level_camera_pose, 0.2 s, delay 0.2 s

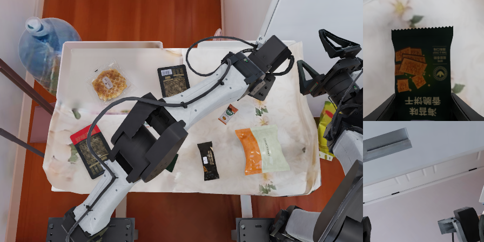R 288 668 390, -39 11 91, -19 96 -20, 97. L 180 817 384, 24 89 38, 87 -3 -49, 47. Camera 864, -1 95 32, 100 1 0
R572667347461511591481596480097 L545704346524589538587497451047

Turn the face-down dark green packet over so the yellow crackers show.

R572667347461511591481596480098 L543711345519592535587501450042
